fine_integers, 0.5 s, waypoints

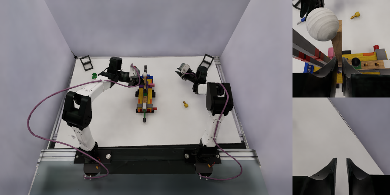R 538 -210 107, 68 73 -12, 67 -54 51, 19. L 378 19 191, 1 -96 -26, -98 4 -20, 10. Camera -184 -1 961, 51 1 -86, 0 -100 -1
53766,-21008,10698,-17286,-14031,-19504,1921,37779,1920,19094,12850,-15718,12125,979

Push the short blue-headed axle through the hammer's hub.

56692,-27894,7012,-21821,-8657,-17207,1843,37757,1876,19102,12836,-15726,12126,0
